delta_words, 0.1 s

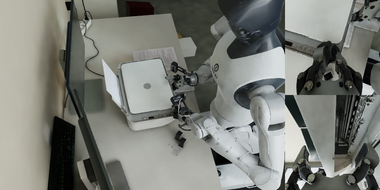R 129 1175 894, -97 6 -23, 6 100 1, 120. L 171 1131 702, -41 55 72, 87 0 49, 0. Camera 1290, 0 82 57, 100 0 0

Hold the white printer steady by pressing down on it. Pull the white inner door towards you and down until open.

R right 1 down 5 tipaway 0 open 1 L right 2 down 7 near 2 tipnear 1 tipright 1
